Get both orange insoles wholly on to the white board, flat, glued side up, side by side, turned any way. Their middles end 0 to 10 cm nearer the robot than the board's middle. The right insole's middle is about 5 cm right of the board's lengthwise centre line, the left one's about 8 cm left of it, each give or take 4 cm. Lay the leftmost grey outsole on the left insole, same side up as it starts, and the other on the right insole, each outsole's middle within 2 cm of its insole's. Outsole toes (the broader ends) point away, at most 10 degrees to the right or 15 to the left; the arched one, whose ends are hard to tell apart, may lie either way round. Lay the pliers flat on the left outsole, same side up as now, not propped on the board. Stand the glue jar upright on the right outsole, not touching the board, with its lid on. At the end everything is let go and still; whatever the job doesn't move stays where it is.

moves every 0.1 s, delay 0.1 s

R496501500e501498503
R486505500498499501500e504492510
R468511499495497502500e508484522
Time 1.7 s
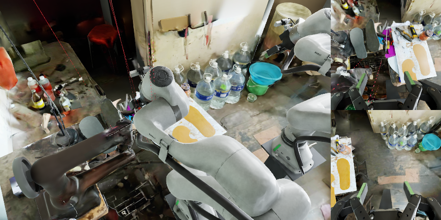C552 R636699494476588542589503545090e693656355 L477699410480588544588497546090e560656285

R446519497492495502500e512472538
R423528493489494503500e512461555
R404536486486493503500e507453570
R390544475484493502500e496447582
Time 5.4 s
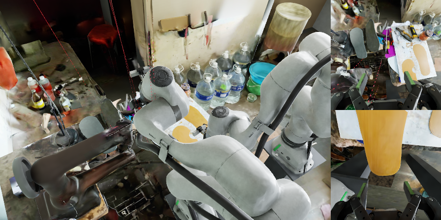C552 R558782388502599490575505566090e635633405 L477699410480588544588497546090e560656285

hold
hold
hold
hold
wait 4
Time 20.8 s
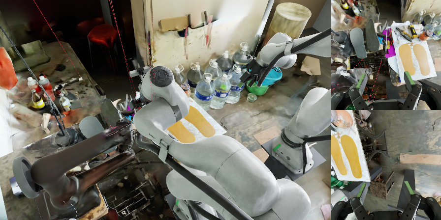C552 R613755488463592487582539542090e686631410 L477699410480588544588497547090e560656285

R498493490
R498493490
R498493490
R498493490
R498493490
R498494491
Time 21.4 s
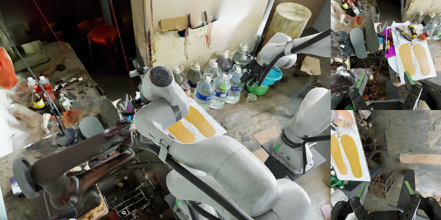C552 R613755488463592486582540542090e686631410 L477699410480588544588497547090e560656285

R499496493
R500499495
R501501496
R502502496
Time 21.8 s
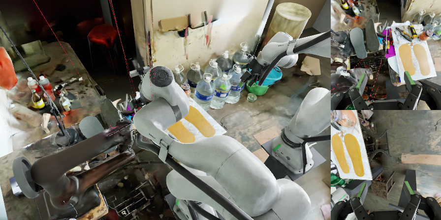C552 R612753487461591486581541543090e688631408 L477699410480588544588497547090e560656285

R502503497
R502503497
R501502497
R501502497
R501502497
R501502497
R501502497
R501502497
R501501498
hold
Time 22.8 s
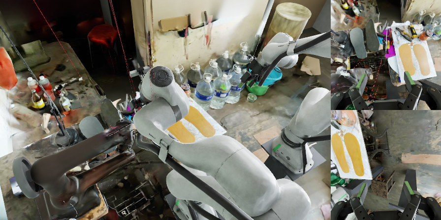C552 R612753486461591485580541543090e688631408 L477699410480588544588497547090e560656285

hold
hold
hold
hold
hold
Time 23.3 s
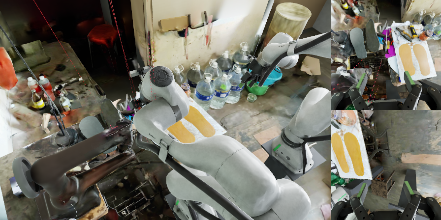C552 R612753486461591485580541543090e688631408 L477699410480588544588497547090e560656285

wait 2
L499499500e501500501
L497495498500499501500e506500503
L494488496500497503500e513501507
L490480493500495504500e522501512
L487471491500493506500e532502519
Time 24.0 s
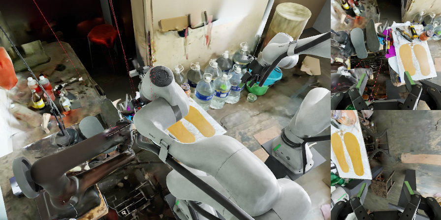C552 R613753486461591485580541543090e688631407 L476698410478587544588498547090e561656286

L487464488499492508500e541504526
L488459486498491509500e548505533
L490456485497491510500e553507541
L492454485496491511500e556510549
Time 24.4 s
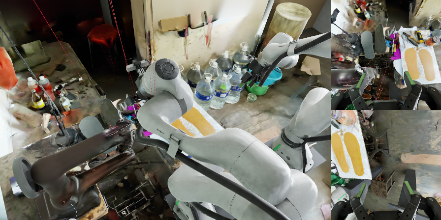C552 R613753486461591485580541543090e688631407 L471689408468585541583505555090e570656293

L495454487494490512500e557512557
L497455491493490512500e556515566
L499459496491490512500e553517575
L500466502489490511500e547518584
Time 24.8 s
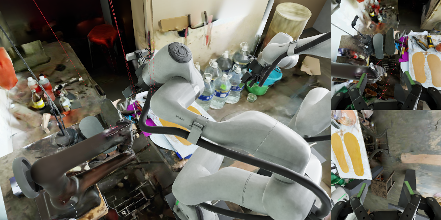C552 R613753486461591486580541543090e688631407 L469676406454583533576517563090e584657309

L499474509486490510500e540520593
L496485516484490509500e532522600
L491496523482490507500e521525606
L485509527481490504500e510527611
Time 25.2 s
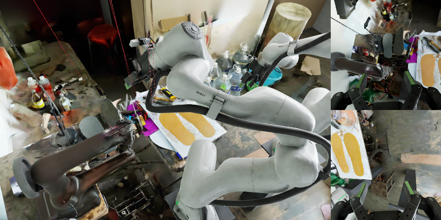C552 R613753486461591486581541543090e688631407 L468669411444581517567532567090e594661334

L478522530479491501500e498529613
L470536530478491498500e485532614
L462550529478492494500e472534612
L455563525478492491500e460536607
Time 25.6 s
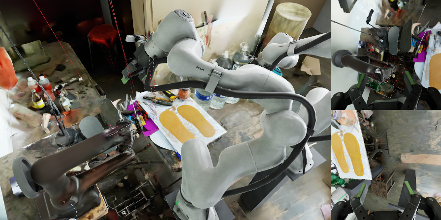C552 R613753486461591486581541543090e688631407 L461678421444583495561545565090e593666364

L449575519479492487500e449538601
L445585511480492484500e440539593
L444593503482492481500e432540584
L446598494484493479500e426541574
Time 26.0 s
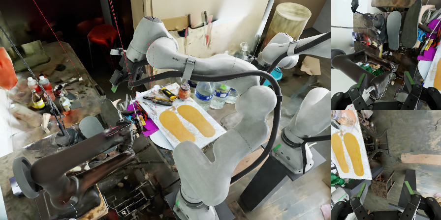C552 R613753486461591486581541543090e688631407 L446703428458587474563548561090e578673392

L450601487486493477500e423541563
L456602481489493476500e422541552
L462600477492493476500e422539542
L469596475495493476500e424538532
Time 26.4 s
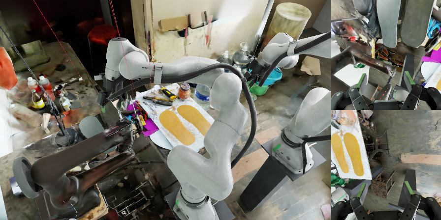C552 R613753486461591486581541543090e688631407 L432736424484591461569538561090e555681410

L476589474498493476500e428536524
L483582475500494477500e433533517
L488573477501494478500e439531511
L493563480502495481500e446528506
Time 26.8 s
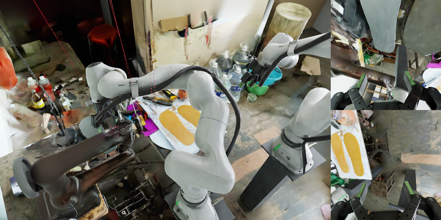C552 R613753486461591486581541543090e688631407 L425765416511591460571521567090e533688417

L496553483503496483500e455525503
L498542487504497486500e464522501
L499531491503498490500e473518501
L499520494502499493500e483515501
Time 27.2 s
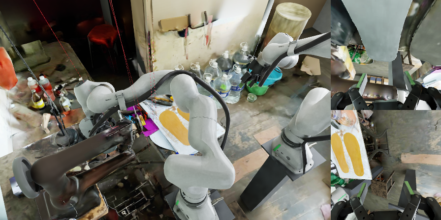C552 R613753486461591486581541543090e688631407 L424781411529589464570506572090e519693418

L499510497501500496500e492512501
L499504499
L499502499
L498501499
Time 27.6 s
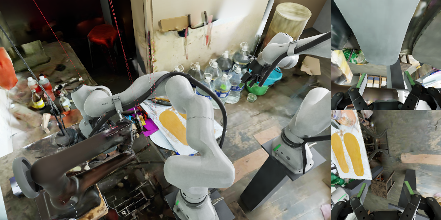C552 R613753486461591486581541543090e688631407 L425785410534588466569502573090e516694417

L497501497
L497501496
L497500496
L497500496
L497500496
L497500496
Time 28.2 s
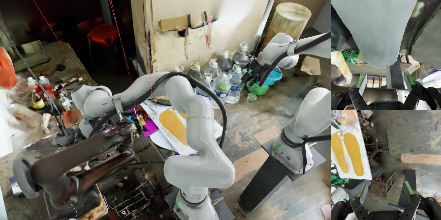C552 R613753486461591486581541543090e688631407 L425785411534588466569501572090e516694417

L496500496
L497500497
L498500499
hold
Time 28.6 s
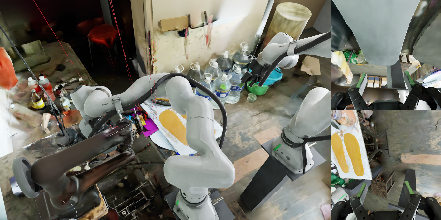C552 R613753486461591486581541543090e688631407 L424785410534588466569501572090e515696418

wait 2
L503508495
L506515491500500501500
L506516490
L508519488
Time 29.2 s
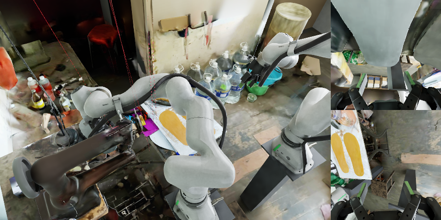C552 R613753486461591486581541543090e688631407 L424787409534588466569501572090e516697418

L508520488
L508519490
L508516491501501503500
L506514494501501503500
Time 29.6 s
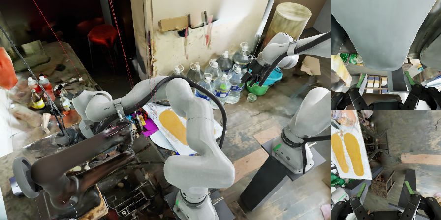C552 R613753486461591486581541543090e688631407 L425791407535587466569501572090e516700418

L505513497
L504511498
L503512499
L502513499
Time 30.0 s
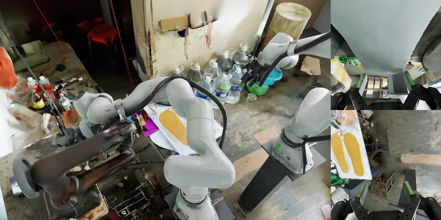C552 R613753486461591486581541543090e688631407 L426794406534588466570501572090e517701419

L502512500
L502510499
L502508499
L501506500
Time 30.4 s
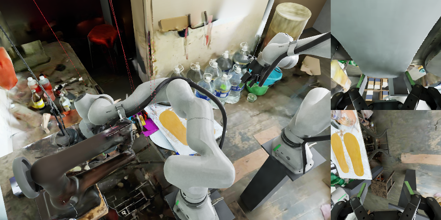C552 R613753486461591486581541543090e688631407 L426796406533588466570501572090e517702419

L501505500
L501504500
L502504500
L502504500
L502504500
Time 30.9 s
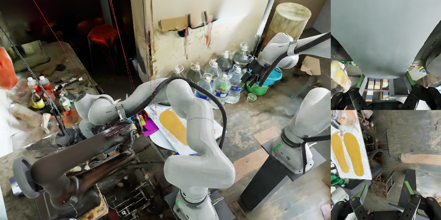C552 R613753486461591486581541543090e688631407 L426796406533588466570502571090e517702419

L503503500
L503503500
L503503500
L503503500
L503503500
L503502500
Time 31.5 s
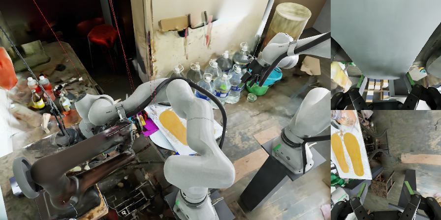C552 R612753486461591486581541543090e688631408 L425797406533588465570502571090e517702419

L503501500
L503499501
L503498501
L503498502
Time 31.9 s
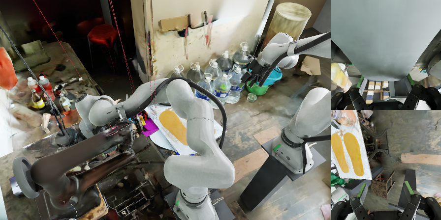C552 R612753486461591486581541543090e688631408 L425798406532588465570502571090e517702419

L501498503
L499498506
L497498507
L495498509
L493498511
L492498512
L490498512
L489498511
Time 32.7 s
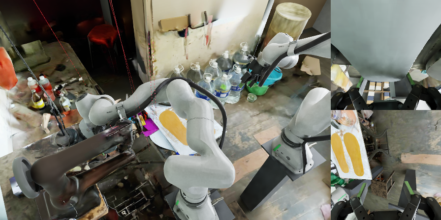C552 R612753486461591486581541543090e688631408 L425798407531588465571502570090e517702419

L489499511
L489499511500497499500
L490499511499497499500
L491499511499497499500
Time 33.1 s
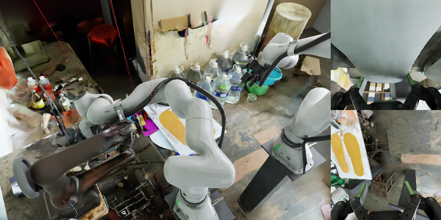C552 R612753486461591486581541543090e688631408 L422798409531589466571502570090e515702418

L493498509499497499500
L496498506499497498500
L498498504499497498486
L499498503499497498486
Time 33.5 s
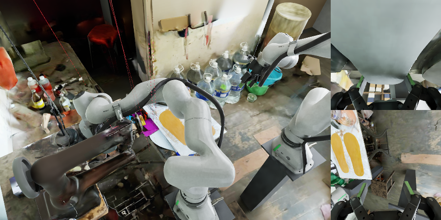C552 R612753486461591486581541543090e688631408 L421798411530589467571502570090e513702418

L499497503499497498486
L499497503498497499488
L497487506498497499488
L495476509498497499488
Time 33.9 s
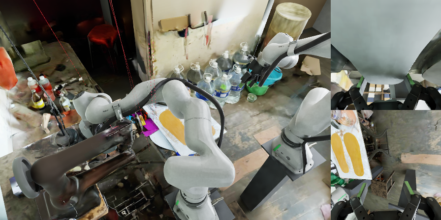C552 R612753486461591486581541543090e688631408 L421798411531589467571502570089e513702418

L494465512499498499490
L492457513
L492453513498498498490
L494451512498497498490
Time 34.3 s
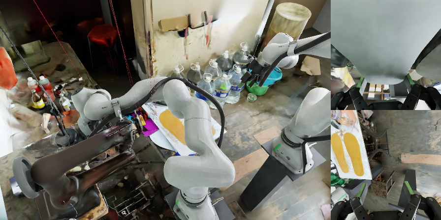C552 R612753486461591486581541543090e688631408 L419792414530590467571502570089e513701418

L495461509498497498490
L496472505498497498490
L498481501498497498490
L499486498497498498490
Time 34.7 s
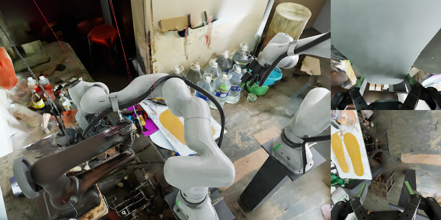C552 R612753486461591486581541543090e688631408 L418784417530590468571501570089e512698417

L499488498497498498490
L499488498497498498490
L499488498497498498490
L499488498497498498490
L499488498497498498490
L499489500498498499490
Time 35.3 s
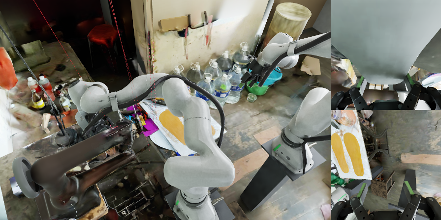C552 R612753486461591486581541543090e688631408 L418783416531589467571502571089e511698417

L499491502
L500495502
L502498502
L502500501
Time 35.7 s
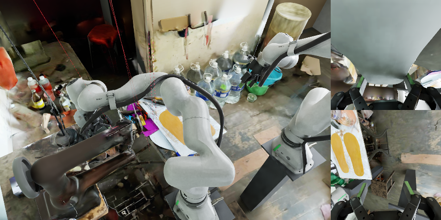C552 R612753486461591486581541543090e688631408 L417781416532588466570502572089e509696416

L502500501
L502500501
L502500501
L502500501
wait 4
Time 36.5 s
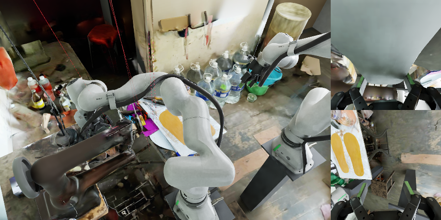C552 R612753486461591486581541543090e688631408 L418781417532588466570502572089e509696416

hold
L511482510
L522464521501501500490
L533459526
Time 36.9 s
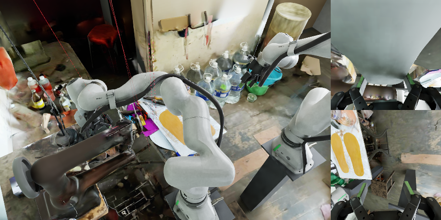C552 R612753486461591486581541543090e688631408 L419779418533588466569502572089e510695416

L539461528501503501490
L543470524
L533483512
L535494506
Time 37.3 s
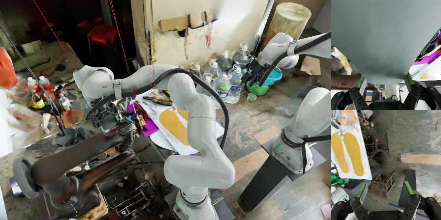C552 R612753486461591486581541543090e688631408 L429768427532588466571501570089e518689416

L538500503500501501490
L544502504
L537501504
L539500506502501502490
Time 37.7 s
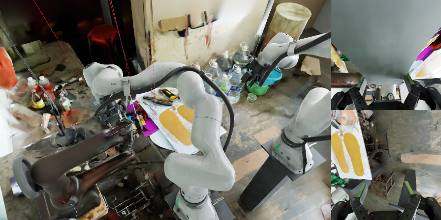C552 R612753486461591486581541543090e688631408 L439768430533588465572501569089e527687417

L540500507503501502490
L544501509503501502490
L535501508504500502490
L537502508504500502490
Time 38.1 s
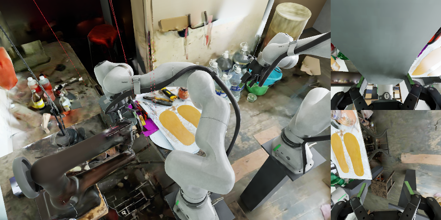C552 R612753486461591486581541543090e688631408 L452768433532587463574502568089e538686416

L538503507505500502490
L542504508505500502490
L534503507505499502490
L536504506505499503490
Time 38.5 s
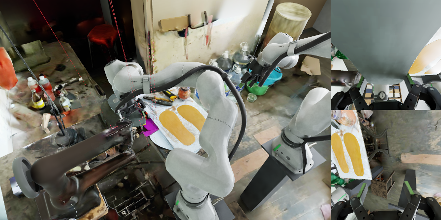C552 R612753486461591486581541543090e688631408 L463768434532586462575501566089e547684414

L538505505506499503490
L542506504506500503490
L534505503506500503490
L535505501506500503490
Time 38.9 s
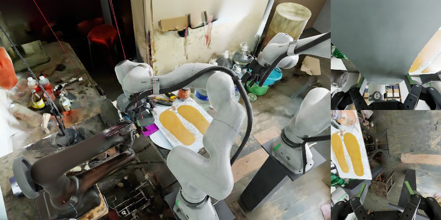C552 R612753486461591486581541543090e688631408 L475769435532586461575501566089e557684411

L536505499506499503490
L541506497506499503490
L532505498506499503490
L534506496506499503490
